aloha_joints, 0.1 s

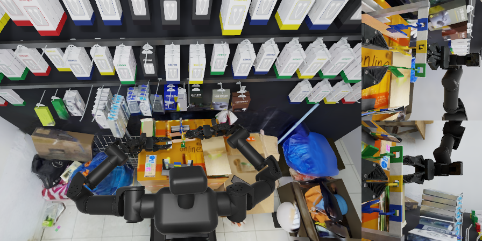R joints -41 -54 45 -105 -53 10 58, 426 -20 171, -8 98 -20, 100 9 0, 3. L joints -16 73 -30 -124 56 8 -40, 379 87 148, 17 -95 -26, -98 -18 0, 30. Camera -81 25 1275, 48 -1 -88, -1 -100 0
[-0.283, 1.270, -0.517, -2.158, 0.970, 0.137, -0.702, 0.28, -0.715, -0.938, 0.780, -1.824, -0.918, 0.181, 1.010, 0.03]

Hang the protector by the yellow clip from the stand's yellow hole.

[-0.283, 1.270, -0.517, -2.158, 0.970, 0.137, -0.702, 0.29, -0.714, -0.932, 0.785, -1.826, -0.914, 0.183, 1.001, 0.00]
